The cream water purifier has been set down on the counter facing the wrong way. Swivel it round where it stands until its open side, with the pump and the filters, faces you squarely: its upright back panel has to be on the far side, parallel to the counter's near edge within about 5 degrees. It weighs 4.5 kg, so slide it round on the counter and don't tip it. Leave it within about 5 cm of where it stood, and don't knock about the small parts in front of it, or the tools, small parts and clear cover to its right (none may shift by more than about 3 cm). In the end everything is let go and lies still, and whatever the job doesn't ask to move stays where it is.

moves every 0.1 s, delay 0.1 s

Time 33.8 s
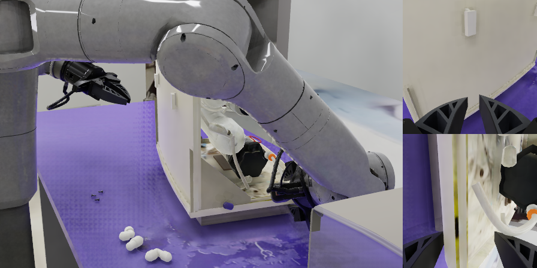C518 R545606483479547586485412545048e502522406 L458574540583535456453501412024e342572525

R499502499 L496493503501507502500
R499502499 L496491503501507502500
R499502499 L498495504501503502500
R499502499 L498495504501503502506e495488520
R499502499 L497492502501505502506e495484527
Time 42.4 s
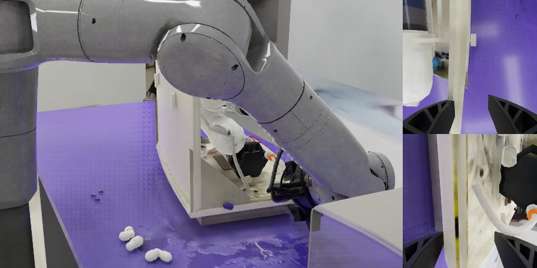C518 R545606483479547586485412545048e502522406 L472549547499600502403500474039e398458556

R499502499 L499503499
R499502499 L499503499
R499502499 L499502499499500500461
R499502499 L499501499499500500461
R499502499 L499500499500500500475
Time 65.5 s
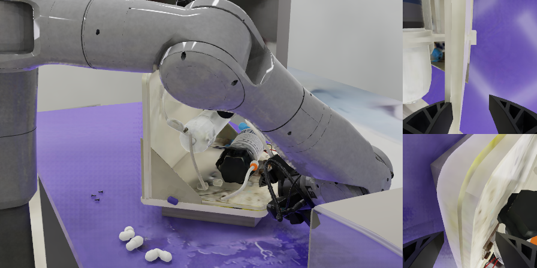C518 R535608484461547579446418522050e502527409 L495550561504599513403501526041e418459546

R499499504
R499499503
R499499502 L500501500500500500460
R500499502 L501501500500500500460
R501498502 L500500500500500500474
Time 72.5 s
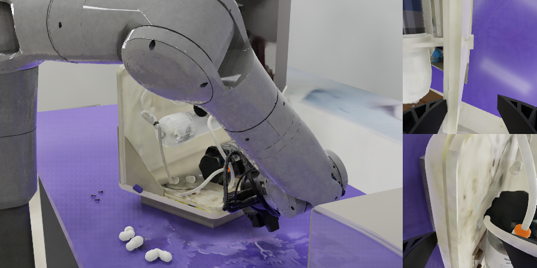C518 R520604479469545584464413533062e495519389 L510548563509599511420501560058e427466549

R493514493496499501500 L498502500
R493513493496499501500 L499502500
R496511493497500500500
R498507495
R499504496
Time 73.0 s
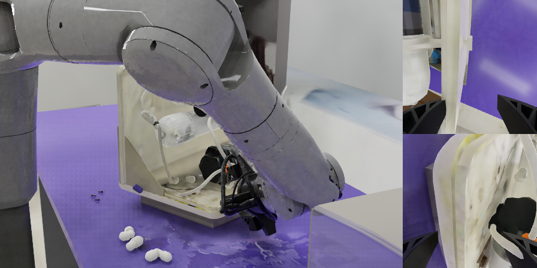C518 R518607478468547582464414535061e495520389 L510548563509599511420501560058e427466549

R500503498
R500502499
hold
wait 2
L500494500
L500488500
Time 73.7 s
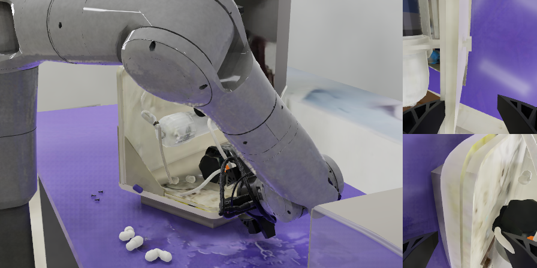C518 R518608477468547582464414535061e495520389 L510548564508599510420500560058e427466549

L501484499
L501483499
L501483499
L502483499
L502483499
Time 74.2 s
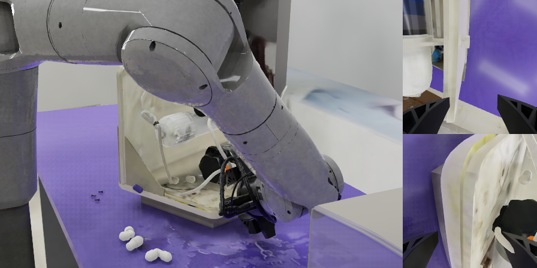C518 R518608477468547582464414535061e495520389 L509540564508599510420500559058e427465548

L502489499
L500494495498494501500
L497496491495487503500
L497497491494484503500
L497498492494484503500
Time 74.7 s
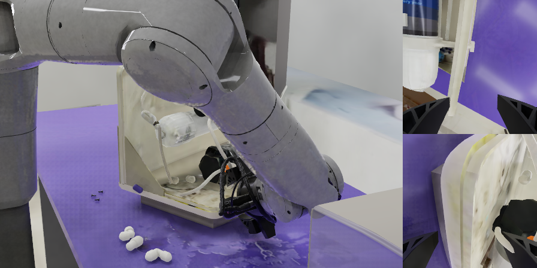C518 R518608477468547582464414535061e495520389 L508537561503600505411501546058e428466547

L497498492493483503494e508502493
L498498492493482503494e507502494
L498498496495483502494
L498499494494484501500
L497498495493483501500
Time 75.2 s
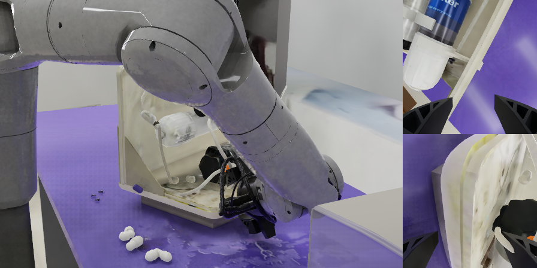C518 R518608477468547582464414535061e495520389 L507536557499600493401500516051e430467546

L497498495492483501500
L497498496492483500495
L497499496493482500495
L498498496493482499494
L498497496493483498500
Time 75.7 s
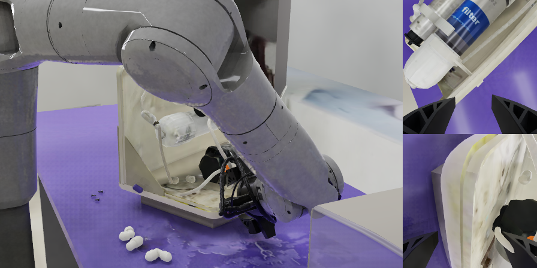C518 R518608477468547582464414535061e495520389 L506536554503598480401500483045e427466549

L498497496493483498500
L498497496493483498500
L498497497493483497500
L498497498493483496500
L497497498494483496500
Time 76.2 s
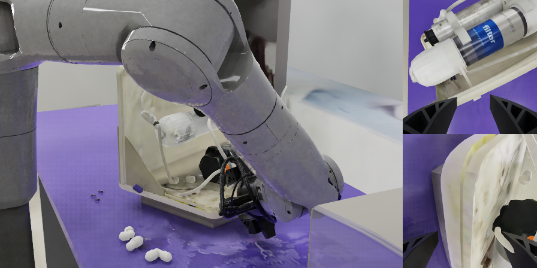C518 R518608477468547582464414535061e495520389 L506536552516594470412500453043e419464552

L497497497494483496500
L498496497494483495500
L498497498494483495500
L498497498495483495500
L498497498495483495500
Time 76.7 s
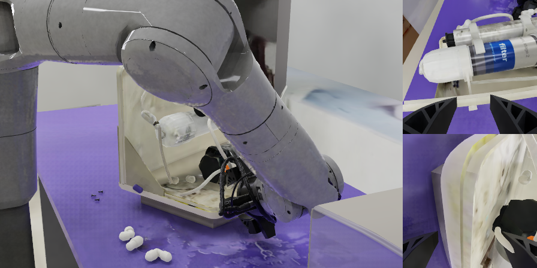C518 R518608477468547582464414535061e495520389 L505535550535588469434500425043e406461556

L499497498495483494500
L499498499496483493500
L498498498496483494500
L498498498496483494500e474503509
L499498499497483493500e475504509
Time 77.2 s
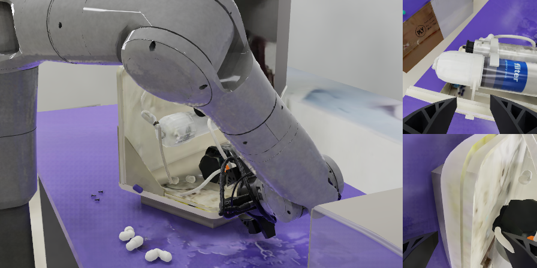C518 R518608477468547582464414535061e495520389 L506535550552582476459500409043e396459558

L499498497497484493500
L499498497498484493500
L499499499499483493500
L499500500499483493500
L499500500499484493500
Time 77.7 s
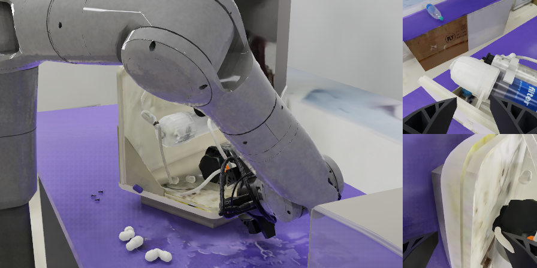C518 R518608477468547582464414535061e495520389 L506535550568573492490499401043e388459558

L499501500500484493500
L499501500501483493500
L499502499502484494500
L499502499502484494500e507498497
L500502500502484494500e511500500
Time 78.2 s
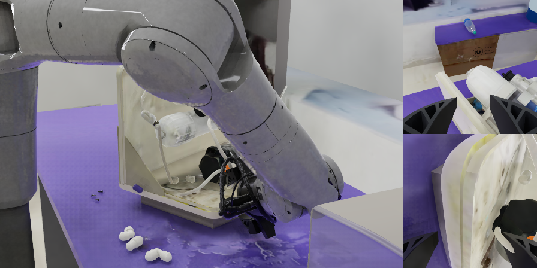C518 R518608477468547582464414535061e495520389 L507535552576563517522500402043e388456554

L500504499501485494500
L500505500502484497500
L500506500501484500500e527503501
L502504498501491501500e519509512
L502505497499492500500
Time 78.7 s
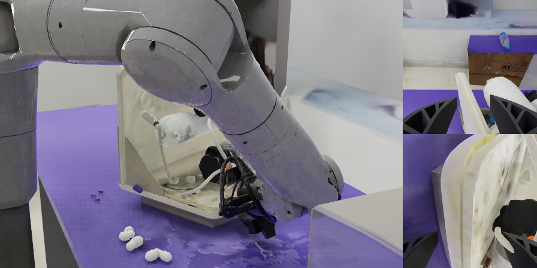C518 R518608477468547582464414535061e495520389 L507536553571558539548500412043e397456553

L501503501500489500500
L502503500501489500500e522508504
L502501499501494500500e516513514
L501505498499494501500
L501503502499491500500
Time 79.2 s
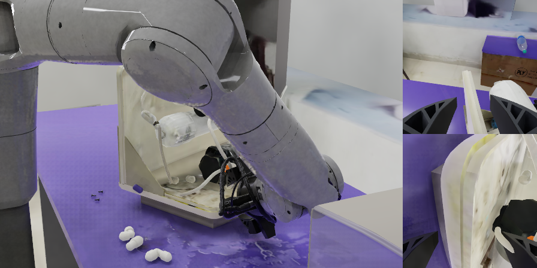C518 R518608477468547582464414535061e495520389 L507537555564558551562500422043e406460556

L503502501500491500500e520509504
L502502501500492500500e519513509
L502505499499492500500
L502503501500491500500
L502502500501492500500e519511503
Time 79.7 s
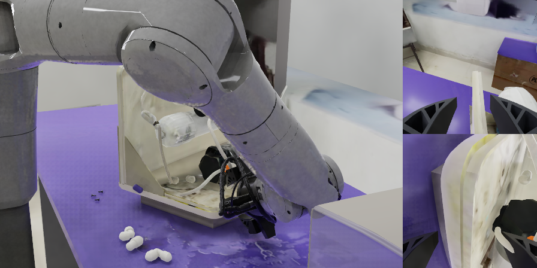C518 R518608477468547582464414535061e495520389 L508538556555558561575499434043e414463556

L502502501500492500500e519515507
L501505499498495501500
L501501499
hold
hold
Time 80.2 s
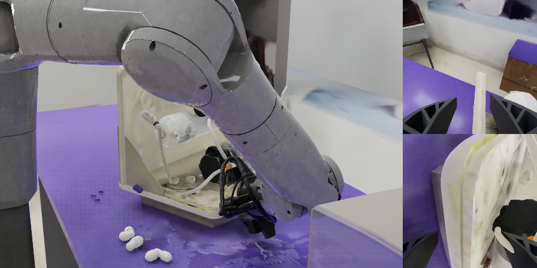C518 R518608477468547582464414535061e495520389 L508539556550558565580500440043e419466557

hold
R500499500500500500485 L501505502
R500499500500500500485 L502510506
R500498500500500501492 L502513508
L501512507e505513512
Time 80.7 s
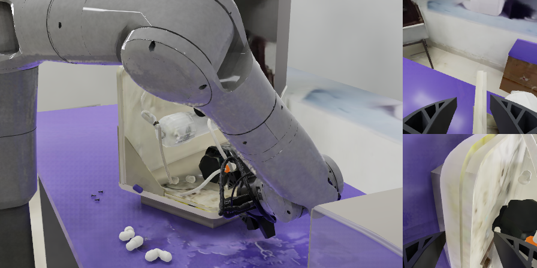C518 R518607477468547582464414535046e495520389 L509542558550557565579500439043e420468558

L501508505e504513512
L501510505
L502508506
R500499501 L502507507
L502506506
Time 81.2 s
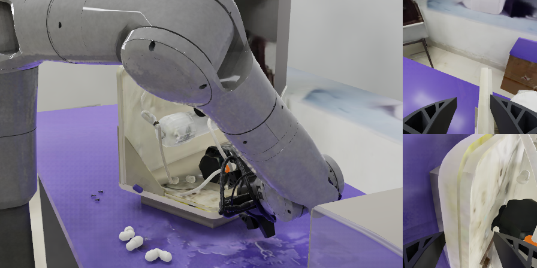C518 R518607477468547582465413535046e495520389 L510546561550558565579500439043e422472561

L502506506
R499500501 L501505505
L501504505
L501503504
L501503504
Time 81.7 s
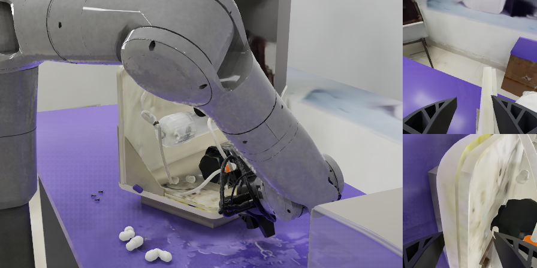C518 R518607477468547582465413535046e495520389 L511548562549558565579500439043e422473562

L501503504
L501503504
L501503503
R500500501 L501503503e501506505
L501502503e501505505
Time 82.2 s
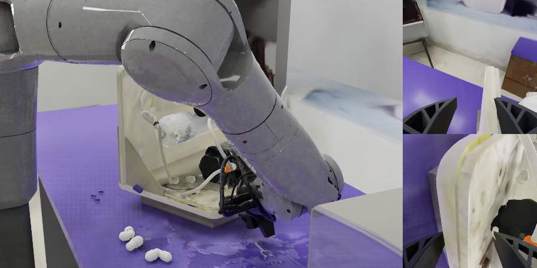C518 R518607478468547582465413535046e495520389 L511549564550558565579500439043e423473562

L500501501500500500460
L500499501500500499460
L500499501500500499472
L499500502500499500491
L499500502500499500491
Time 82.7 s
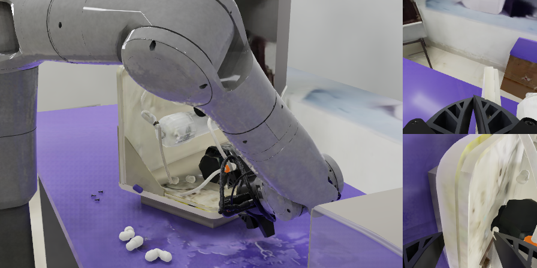C518 R518607478468547582465414536046e495520389 L512550563550558564579499439010e422474563

L499500502500499500491
R500498500 L498497501
R499496500 L497494501
R499494501 L496492501
R499493501 L497490500
R499494501 L500490499
R499494501 L503491499
R499495501 L504491499
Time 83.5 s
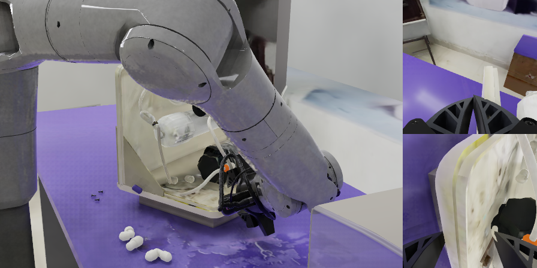C518 R518607477468548582464414537047e495519388 L509549564548559565580501440010e421474564

R499495501 L505491499
R500495501 L505491499
R500495502 L505491499
R500496502 L505491499
R500496502 L505492499
R500496502 L504493499
R500497502 L504494500
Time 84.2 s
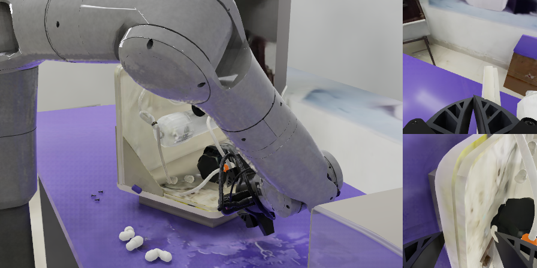C518 R518606477468548582465414536048e495519388 L509549564548559565580501440010e421474564

R501497502 L503495500
R501497501 L503496500
R501498501 L502497500
R501498501 L502498501
R501498501 L501498501
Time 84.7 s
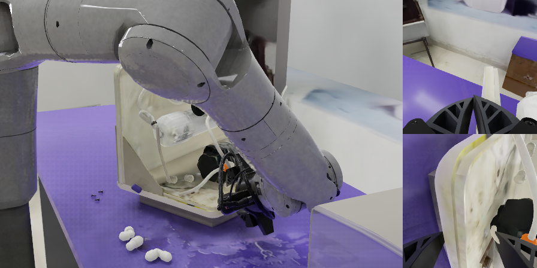C518 R518606477468547582465414536049e494519388 L510548564549558565580500439010e421474564

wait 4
R499500500 L502500500500501500491
R498500500500501500500 L503500500500502500491
R495500499499502501500 L506500500500504500491
R493500499499503502500 L508501500500505501491
R490500498499503502507 L511502500500507501491
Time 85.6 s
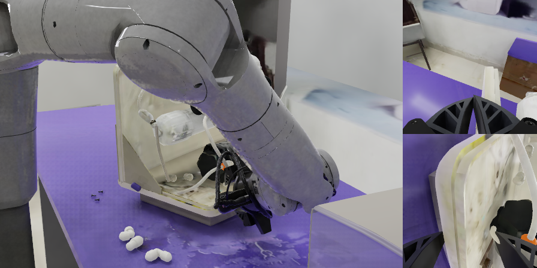C518 R516605477469547583466413537049e493519386 L513546563553558562576500435010e420474564

R487500498499504503500 L512503499500508501491
R491500498499503502500 L507504500500505501491
R491501499499502502500 L507504500500505501491
R489501499499503502500 L511504498500507501491
R487501499499504503500 L514504498499508500491e499510509
